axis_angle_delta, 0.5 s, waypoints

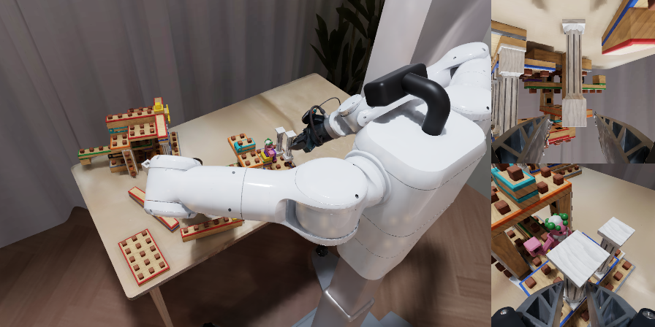R 400 -94 141, 60 38 -70, 53 -85 -1, 19. L 567 316 120, 92 26 -28, -27 96 0, 44. Camera -238 542 957, 57 -40 -71, -58 -82 0

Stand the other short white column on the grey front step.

right position: 0.0 0.3 -0.8; rotation: -0.76 0.44 -0.47 0.3; gripper: 0.0
left position: 0.2 0.1 -0.1; rotation: 0.21 -0.98 0.05 0.7; gripper: 4.4
